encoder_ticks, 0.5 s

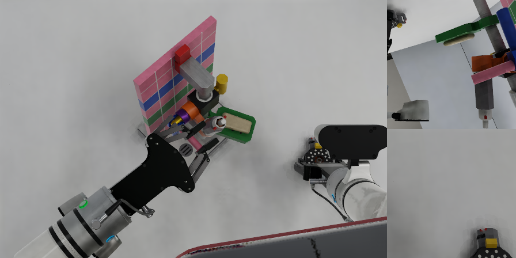R joints 1 111 -138 -90 -13 59 67, 300 -211 21, 49 -8 -87, -15 -99 0, 61. L joints -12 -93 153 75 -21 46 192, 301 11 260, 51 -86 -1, 81 48 34, 20. Camera 100 55 831, 35 -6 -93, -16 -99 0
2056,3310,476,1022,1903,2722,2809,61,1910,984,3790,2903,1809,2573,4238,20

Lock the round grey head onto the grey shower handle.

2086,3301,458,1049,1910,2710,2847,62,1910,984,3790,2903,1809,2573,4238,21
